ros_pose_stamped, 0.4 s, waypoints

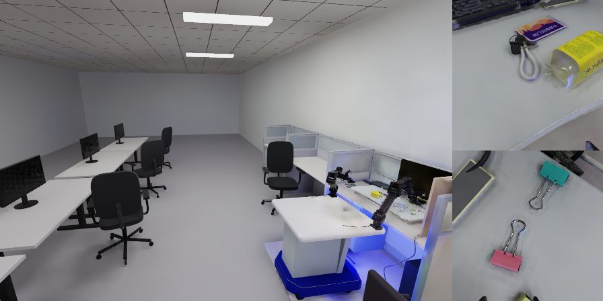R 521 -180 144, 42 -39 -82, -78 -62 -11, 24. L 232 310 189, 87 -39 -31, -40 -91 0, 87. Camera -1530 -1746 1122, 14 96 -24, 99 -14 0
right_pose: {position: {x: 0.5209, y: -0.1803, z: 0.1442}, orientation: {x: 0.852, y: -0.427, z: 0.290, w: 0.083}}
right_gripper: {position: 0.0244}
left_pose: {position: {x: 0.2320, y: 0.3098, z: 0.1886}, orientation: {x: 0.793, y: -0.166, z: 0.574, w: 0.123}}
left_gripper: {position: 0.0866}

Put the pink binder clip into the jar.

right_pose: {position: {x: 0.5594, y: -0.2094, z: 0.0924}, orientation: {x: 0.855, y: -0.424, z: 0.282, w: 0.103}}
right_gripper: {position: 0.0256}
left_pose: {position: {x: 0.2320, y: 0.3098, z: 0.1886}, orientation: {x: 0.793, y: -0.165, z: 0.574, w: 0.122}}
left_gripper: {position: 0.0878}
